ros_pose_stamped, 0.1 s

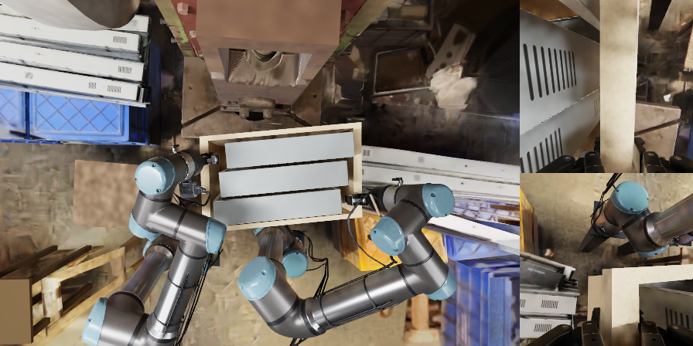R 302 -341 598, -11 28 -95, -3 96 28, 36. L 435 120 594, 16 -24 -96, -4 97 -25, 34. Camera 427 1 1539, -5 -5 -100, 1 -100 5
right_pose: {position: {x: 0.3024, y: -0.3412, z: 0.5980}, orientation: {x: 0.025, y: -0.988, z: -0.143, w: 0.053}}
right_gripper: {position: 0.0358}
left_pose: {position: {x: 0.4346, y: 0.1199, z: 0.5942}, orientation: {x: -0.028, y: 0.989, z: -0.124, w: 0.075}}
left_gripper: {position: 0.0335}

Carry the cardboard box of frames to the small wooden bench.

right_pose: {position: {x: 0.2972, y: -0.3174, z: 0.5968}, orientation: {x: 0.021, y: -0.988, z: -0.147, w: 0.053}}
right_gripper: {position: 0.0003}
left_pose: {position: {x: 0.4315, y: 0.1411, z: 0.5921}, orientation: {x: -0.021, y: 0.989, z: -0.125, w: 0.075}}
left_gripper: {position: 0.0000}
